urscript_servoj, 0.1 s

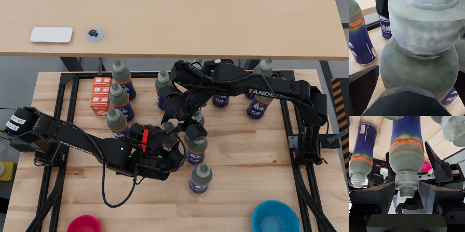R joints -12 110 110 -53 -29 -32, 22 32 262, -36 62 -70, -87 -50 1, 39. L joints -16 100 77 -38 -53 -55, 18 36 194, 68 -50 -54, -60 -80 0, 76. Camera -293 4 1018, 42 1 -91, -1 -100 -1
servoj([-0.2156, 1.9119, 1.9197, -0.9304, -0.5052, -0.5607]) # right
rq_move(132) # right
servoj([-0.2785, 1.7464, 1.3480, -0.6616, -0.9181, -0.9646]) # left
rq_move(13) # left

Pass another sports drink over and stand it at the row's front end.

rq_move(255) # right
servoj([-0.2616, 1.7540, 1.3419, -0.6303, -0.9108, -0.9377]) # left
rq_move(23) # left
